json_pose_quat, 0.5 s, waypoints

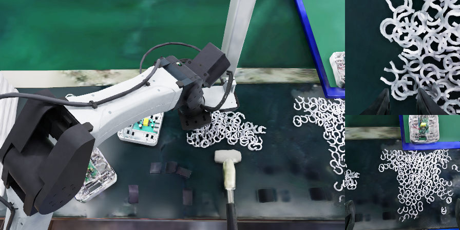R 275 -356 308, 47 -1 -88, -1 -100 1, 98. L 346 -30 33, 20 -19 -96, -96 -24 -16, 28. Camera 21 13 712, 43 2 -90, 1 -100 -2
{"right": {"position": [0.275, -0.356, 0.308], "rotation": [0.006, 0.971, -0.005, 0.241], "gripper": 0.098}, "left": {"position": [0.346, -0.030, 0.033], "rotation": [0.011, 0.774, -0.617, 0.140], "gripper": 0.028}}

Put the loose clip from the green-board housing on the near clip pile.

{"left": {"position": [0.334, -0.009, 0.067], "rotation": [0.010, 0.782, -0.609, 0.131], "gripper": 0.034}}
